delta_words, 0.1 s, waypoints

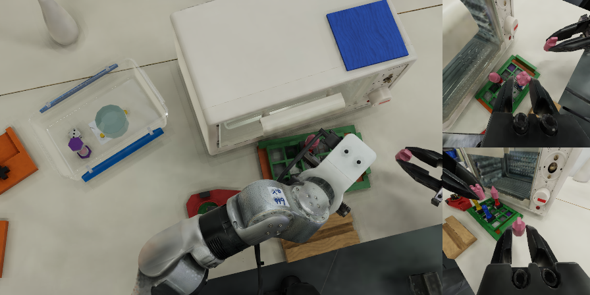R 289 744 180, -73 38 57, 62 1 78, 18. L 179 720 164, 48 71 52, 72 1 -69, 19. Camera 819, 0 97 26, 100 0 0

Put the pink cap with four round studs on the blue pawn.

R right 1 tipaway 0 close 18 L down 9 tipaway 0 close 19
